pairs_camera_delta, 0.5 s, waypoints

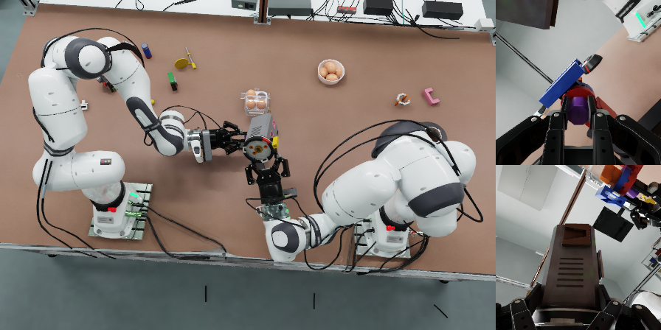R 50 -47 1059, -18 -98 13, -89 22 40, 79. L -4 -110 1262, 100 -6 -1, 6 90 42, 26. Camera 1276, 1 -36 -93

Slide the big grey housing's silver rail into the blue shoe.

R: position x=+14 y=+31 z=+3 rotation rx=+4.7 ry=+19.4 rz=-18.4 grip=-40 | L: position x=-9 y=+7 z=+13 rotation rx=-0.4 ry=-2.4 rz=+0.4 grip=-26
